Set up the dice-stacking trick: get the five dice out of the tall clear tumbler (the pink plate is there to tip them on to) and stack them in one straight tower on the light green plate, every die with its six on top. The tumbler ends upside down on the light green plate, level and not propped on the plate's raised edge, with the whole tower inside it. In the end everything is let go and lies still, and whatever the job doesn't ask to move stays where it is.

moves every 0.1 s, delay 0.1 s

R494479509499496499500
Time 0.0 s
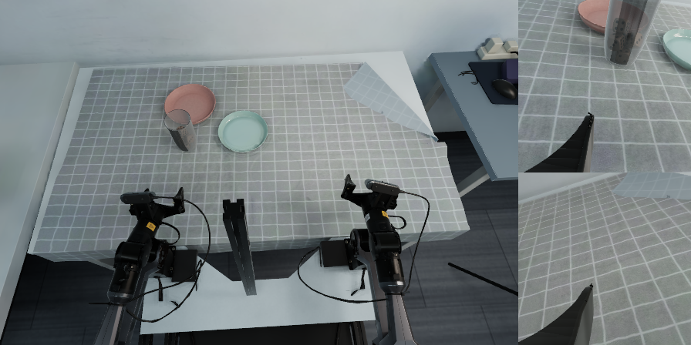C563 R575705345505539592597520486100 L426707338508542590599487497100

R489458517497493498500
R482442528498490497500
R478437536500488496500
R472444542500488495500
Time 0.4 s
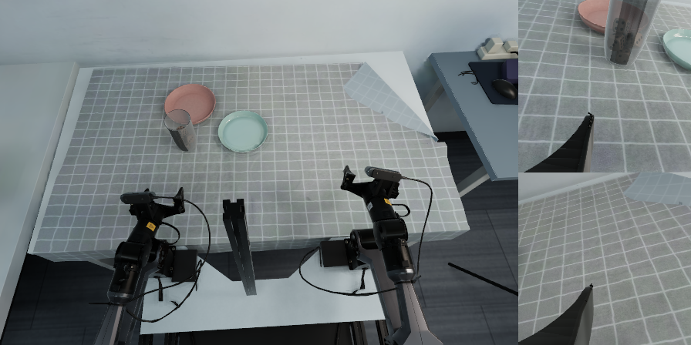C563 R571694350499544590598519492100 L426707338508542590599487497100

R468450545500488495500
R468460542501490496500
R470467538502492496500
R471473534502493496500
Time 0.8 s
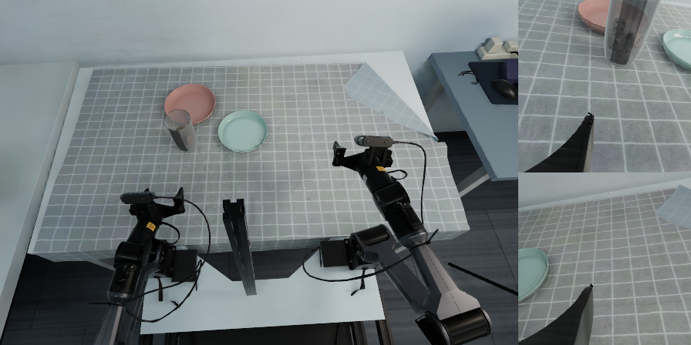C563 R561680362489545588599515505100 L426707338508542590599487497100

R480481524501495497500
R477484523501494498500
R473485525501493498500
R467483529501492497500
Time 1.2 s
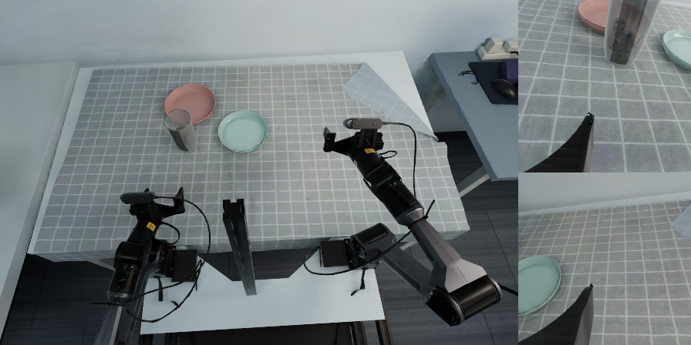C563 R554674370485546588599513510100 L426707338508542590599487497100

R474486522502494498500
R473487521502494498500
R469489523502493498500
R462488527502492498500
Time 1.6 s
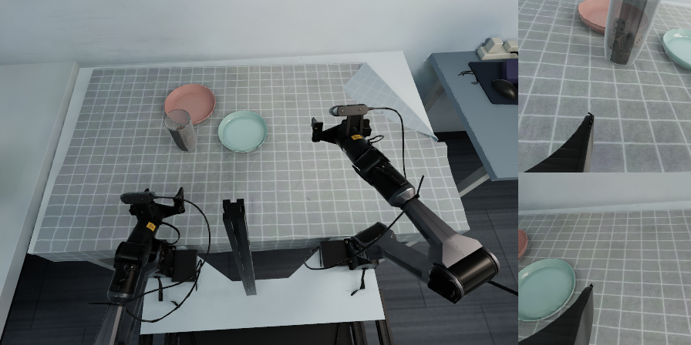C563 R546671377481547586598511516100 L426707338508542590599487497100

R471490520502494498500
R469492519502494498500
R465493519502493498500
R459493523502492498500
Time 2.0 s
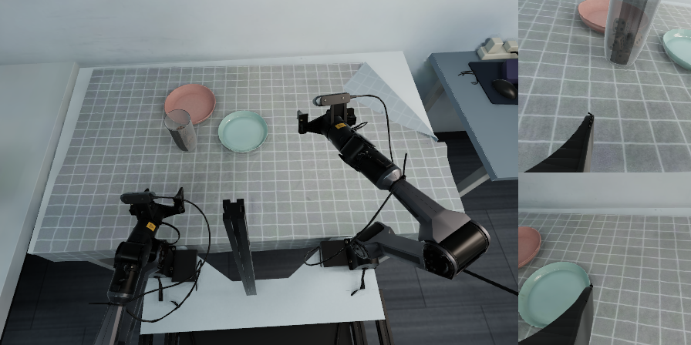C563 R536670383476547585597509522100 L426707338508542590599487497100

R470495517502494499500
R468496515502494499500
R463497515502493499500
R456498518502492498500
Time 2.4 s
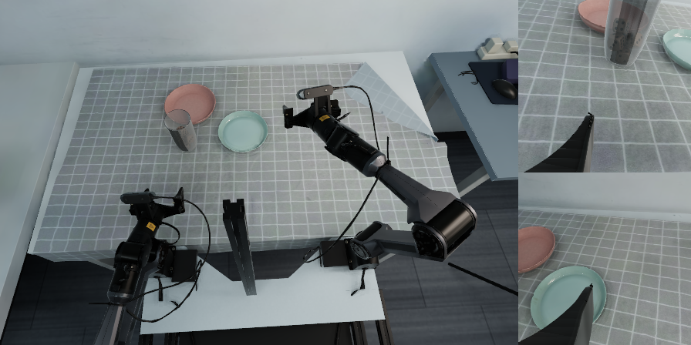C563 R526669388472547583596508528100 L426707338508542590599487497100

R467498514502494498500
R466500512502494499500
R462501511503493499500
R456502513503492499500
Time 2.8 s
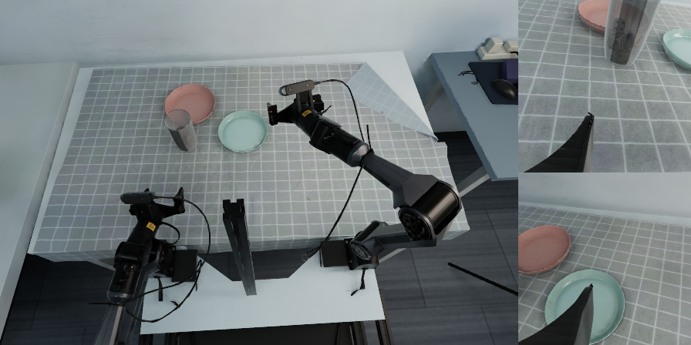C563 R515670392467548582594506534100 L426707338508542590599487497100

R466501509502493499500
R465502508502494499500
R461504507502493499500
R455506508502492499500
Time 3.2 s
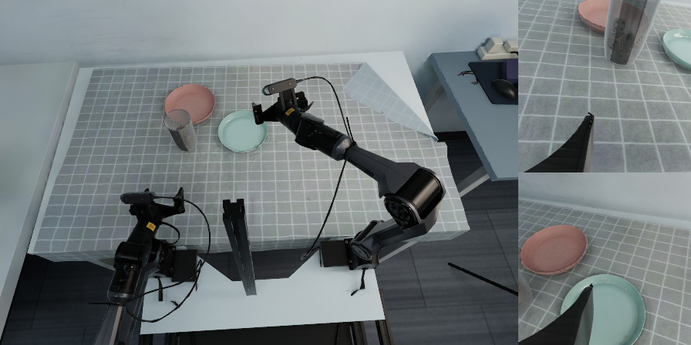C563 R503672394463547580592505540100 L426707338508542590599487497100

R466504506502494499500
R465505504502494499500
R462506503502493499500
R455509503502492499500
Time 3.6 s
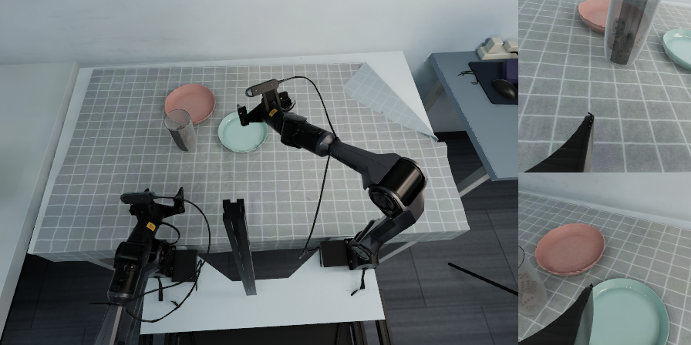C563 R492675396458547578589504545100 L426707338508542590599487497100

R466507502502494499500
R465508500502494499500
R462509499502493499500
R457511499502493499500
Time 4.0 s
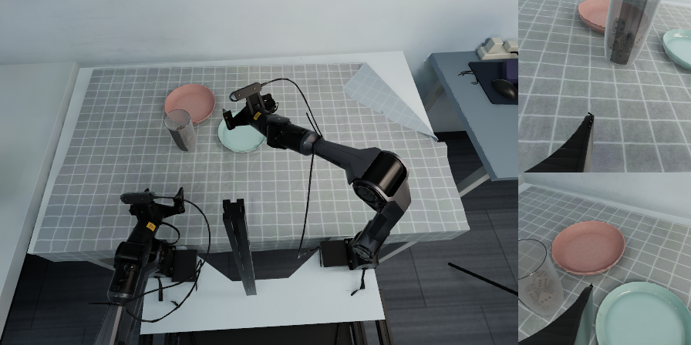C563 R481678396454547575586503551100 L426707338508542590599487497100

R467508498501494500500
R467509497501494500500
R463511495502493500500
R457514494502492499500
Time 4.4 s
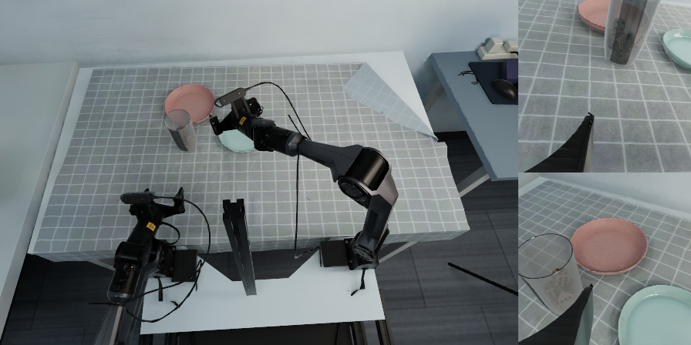C563 R471683394450548572583503555100 L426707338508542590599487497100

R467511494502494499500
R468511493502494499500
R465512492502493500500
R462514491502493500500
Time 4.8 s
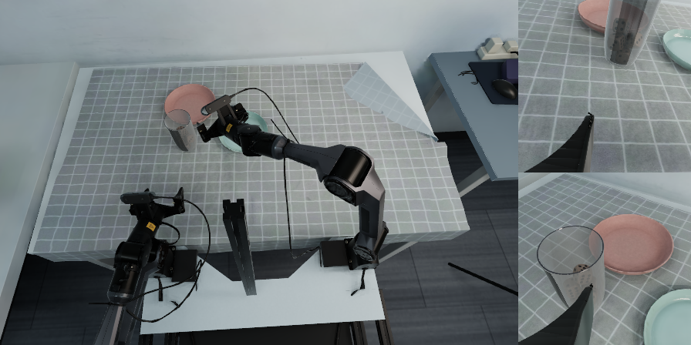C563 R460688392446548569580502560100 L426707338508542590599487497100

R469512492501494500500
R473511492501495499500
R477508493501495500500
R479508493502496500500
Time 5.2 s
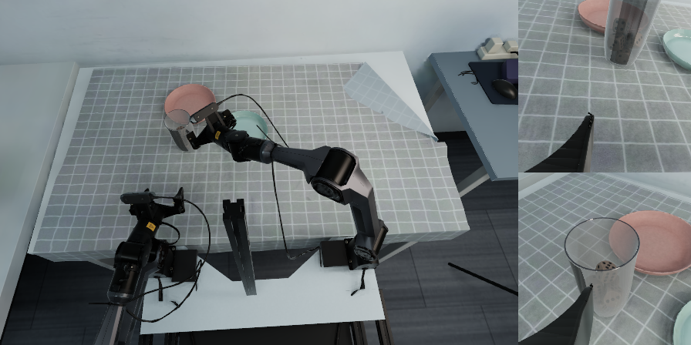C563 R451693389443548566577502564100 L426707338508542590599487497100

R481507493502496500500
R483505494502496500500
R486503496501497500500
R487502496501497500500
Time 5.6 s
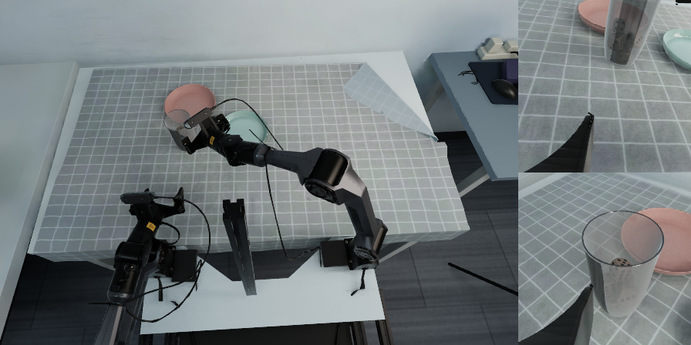C563 R447696387441548565575501567100 L426707338508542590599487497100

R488502496501497500500
R488503496501497500500
R488504496501497500500
R491503497
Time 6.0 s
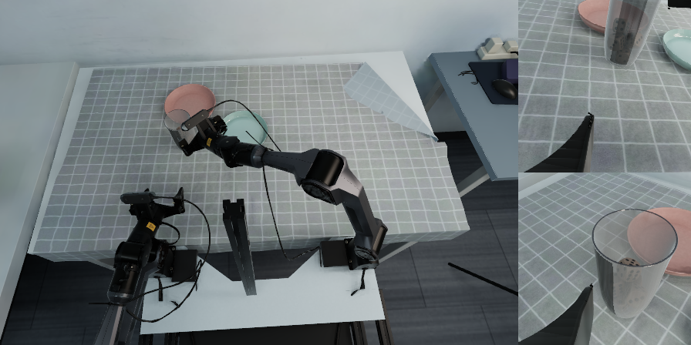C563 R444697386440548564574501568100 L426707338508542590599487497100

R493500498
R494498499
R495498499
R495498499
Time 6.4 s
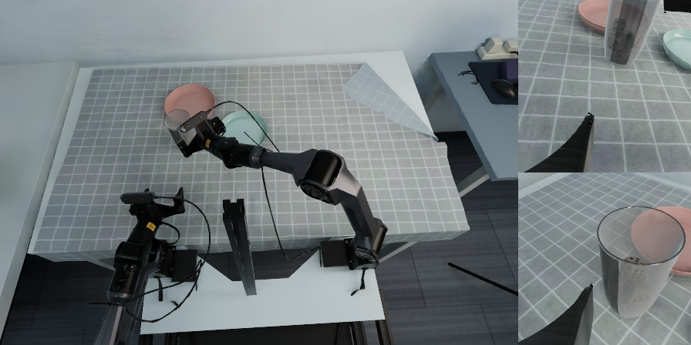C563 R443698386440548564573501568100 L426707338508542590599487497100

R495499499
R496499499
R497499499
hold
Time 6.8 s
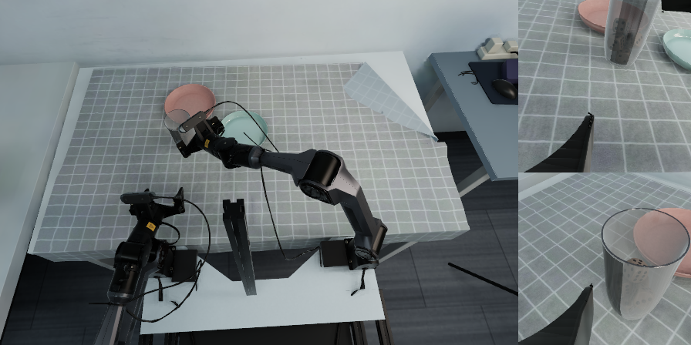C563 R442697386439548563572501569100 L426707338508542590599487497100

hold
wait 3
R491507510
R482513520
R482515521
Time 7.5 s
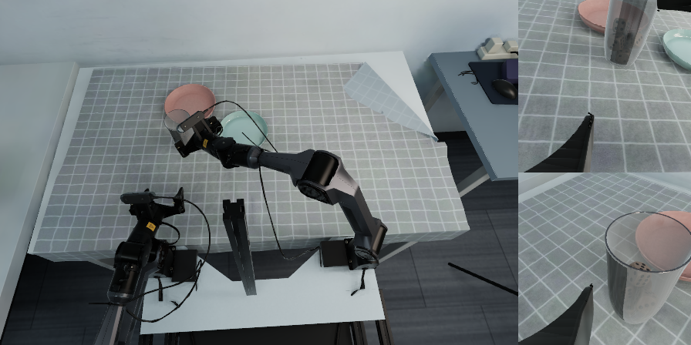C563 R440698387438547563572500570100 L426707338508542590599487497100

R482518525
R482518530499502499500
R487513524
R491513520 L502497500496497493500
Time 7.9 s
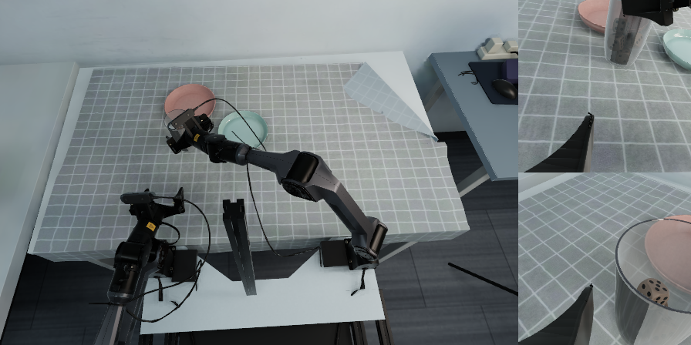C563 R431704393438547563571500571100 L426707338508542590599487497100

R493512518 L504494499491494487500
R496507514 L506491500488492482500
R501505509 L508488500487492480500
R504503506 L510488502487492479500
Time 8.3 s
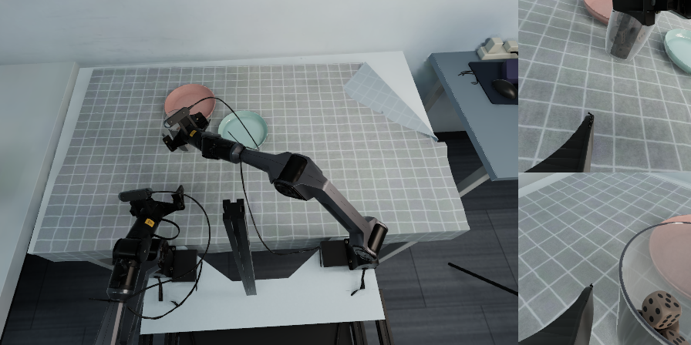C563 R427707397438548563571500570100 L427705338509548587597475504100

R505501505 L511488502486492479500
R505500505 L511488504486491478500
R505501505 L512487505487491478500
R504500504 L513487507487491478500
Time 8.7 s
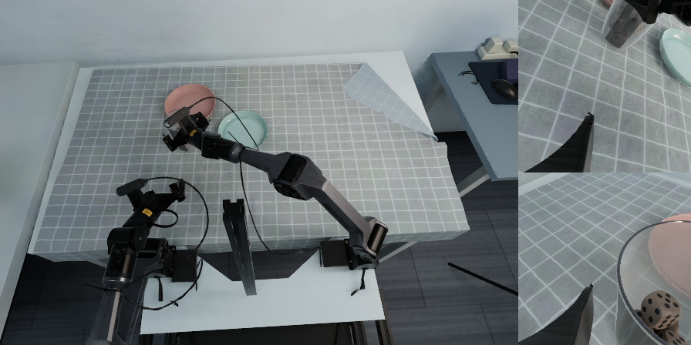C563 R428707398439548563571500570100 L430702339513558580588456518100

R503500502 L514487508487491478500
R501500501500500500460 L514486510487490478500
R500499500500500501460 L514486511487490478500
R501485500499501503460 L514485513488491479500
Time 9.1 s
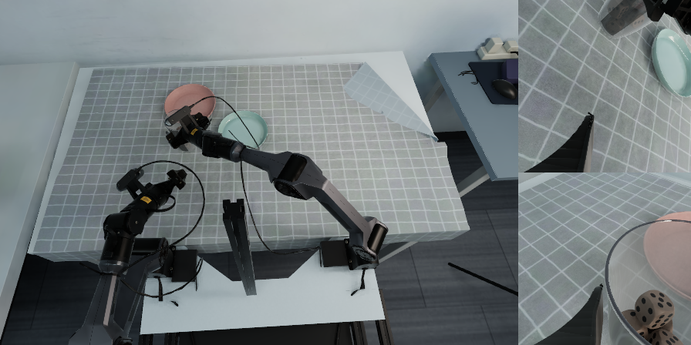C563 R429708399440549563572500569084 L434698342519565574573440533100

R502470500497502505460 L514486514488491479500
R502470500497501504460 L511489510491494484500
R508461505493503510460 L511489511491494484500
R512451509491504516490 L513487514490493482500
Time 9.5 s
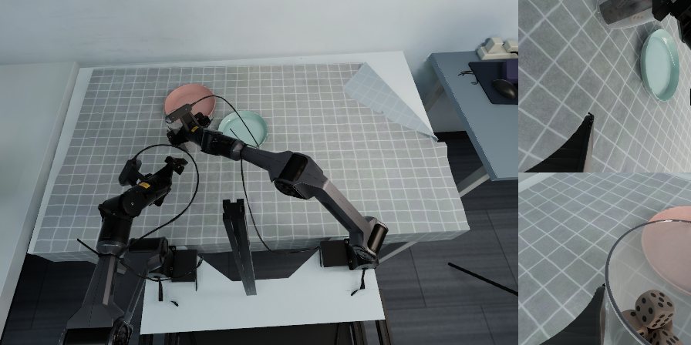C563 R430706399441552562574505567082 L437694346526568568556432546100

R518448514488506520490 L514484518489492480500
R523449517487506521490 L514483520488491478500
R525455518487506521490 L514483522488491478500
R525459518487506521490 L514483523488491477500
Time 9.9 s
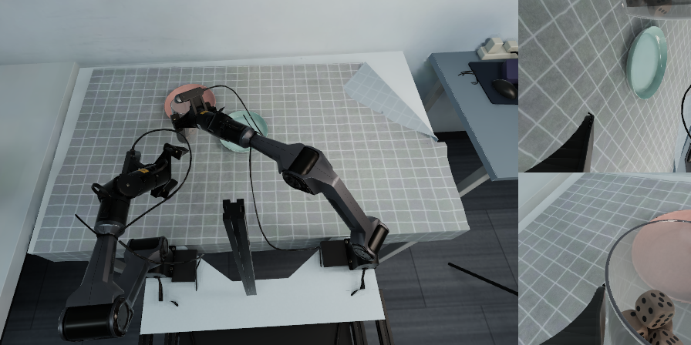C563 R436696404438551559577527558082 L441690352534569563537428559100

R526461519487506522490 L513483525489491477500
R526460519487506522490 L512483526489491477500
R527460520487507523490 L511483528489491477500
R528460521488507522490 L510482529489491477500
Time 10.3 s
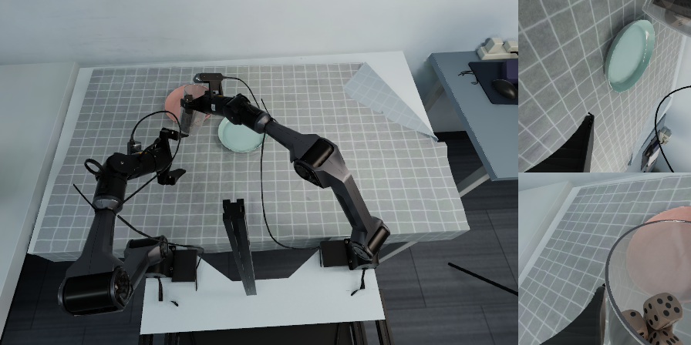C563 R445689411433550555574551544082 L444685360544567559513430570100

R529463521487507522490 L509482530489492477500
R530465521487507521490 L508482531490492476500
R531466520486508521490 L506482533490492476500
R531466520486508521490 L505482534491492476500
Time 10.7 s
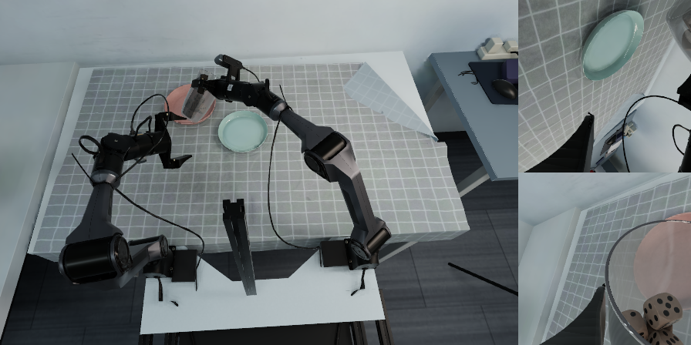C563 R454682418428545553564572526082 L445681371553562557489438578100

R532467520486508521490 L502482535491492476500
R532467521486507521490 L500482535491492476500
R521470513492505515490 L498483536491493475500
R510474506498503509490 L497483537492493475500
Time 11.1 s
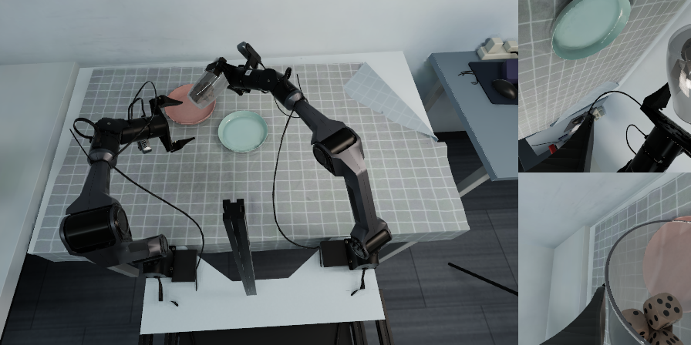C563 R465677426425541552551586506082 L444677382562554558467451581100

R501479500501501505490 L495484536493493476500
R497481497501500504490 L494485532494494479500
R497481497501500504490 L494487526495496482500
R497482497502501504490 L497490515497498488500
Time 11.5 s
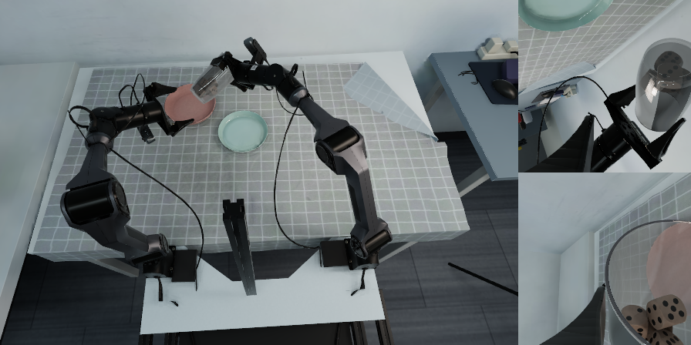C563 R467675428424540552548587504082 L441674394568543560450467580100

R498485498502501503490 L498491512498499489500
R499488498 L498492511499499490500
R500493500 L497492512499499490500
R501497501 L497492511499499491500
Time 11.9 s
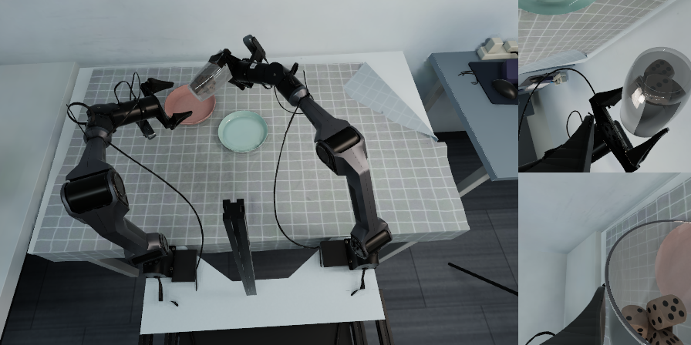C563 R466672427423537552546589505082 L440673398570538561445474579100

L498492509499499492500
R501501501 L498492508499499492500
R501502501 L498492508499499493500
R500503500 L498492508499499493500
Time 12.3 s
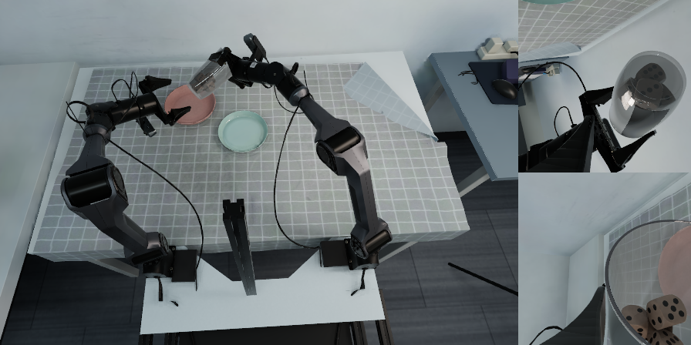C563 R466671427423536553545589505082 L438672401571534562442479578100

R500503500 L499493506500500494500
R500503500 L501494503500501495500
L502494501501501496500
L502494500501501497500
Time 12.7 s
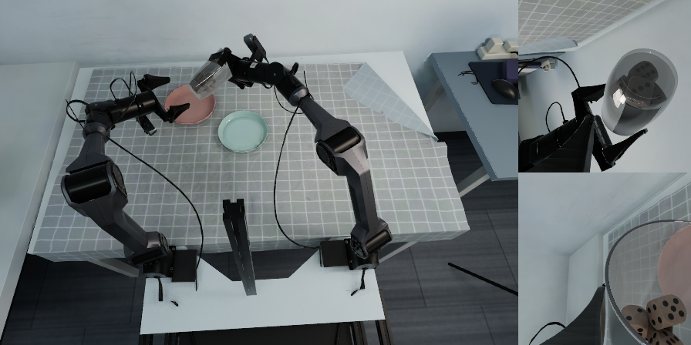C563 R466671427424536553545589505082 L437672403571533563440482578100

L502494500
L502495500
L501495500
L500497500
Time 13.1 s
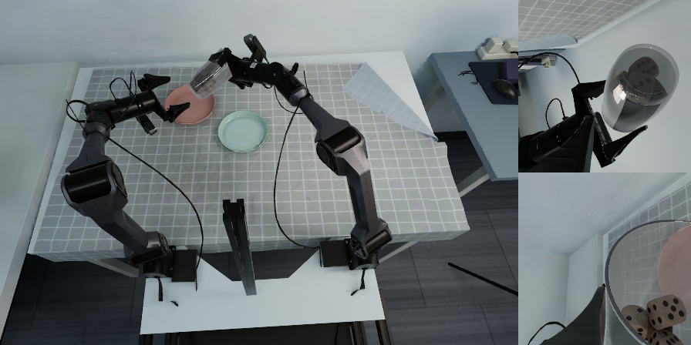C563 R466671427424536553546589505082 L438671403572531562440483578100

hold
hold
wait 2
L512504509
L523509518
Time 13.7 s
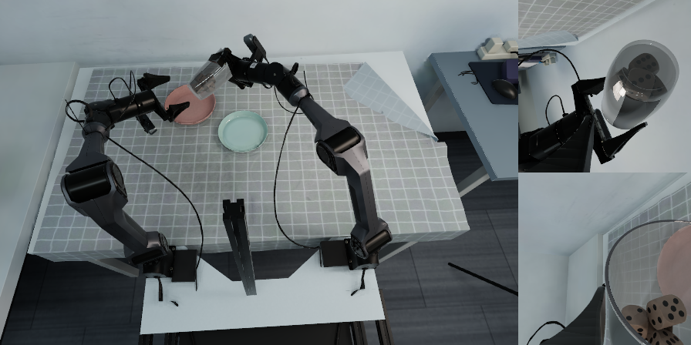C563 R466671427424536553546589505082 L438671403572530562440483578100

L529512523
L532514526
L532513528
L528511525
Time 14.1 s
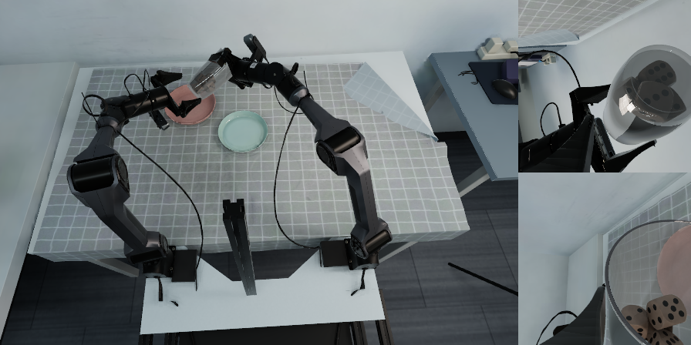C563 R466671427424536553546589505082 L446674410573530561440484579100

L525510523
L523509521
L515506515
L508504508
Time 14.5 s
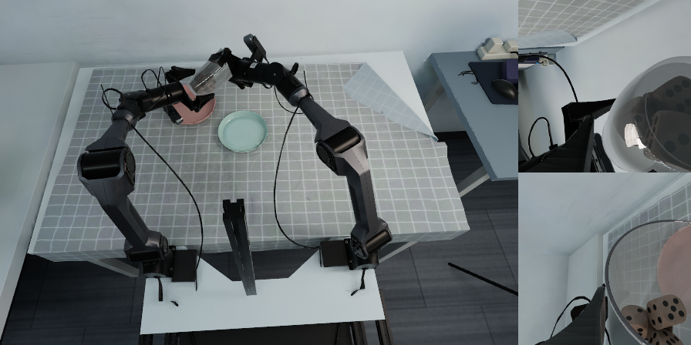C563 R466671427424536553546589505082 L454678417573530562440484579100

L503502503
L501501502
L502501502
L502501501
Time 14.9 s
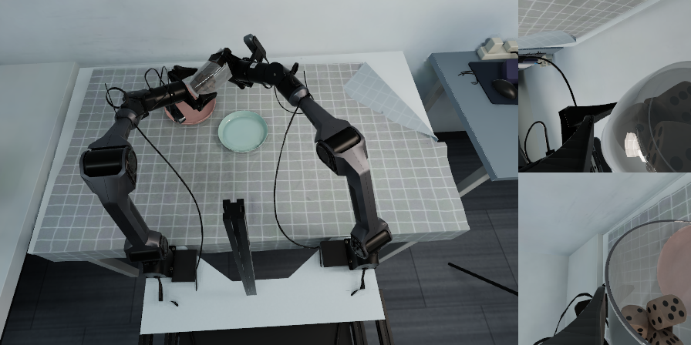C563 R466671427424536553546589505082 L455678418573530562440484578100

hold
hold
L500500500501500501460
L500500500501500500460
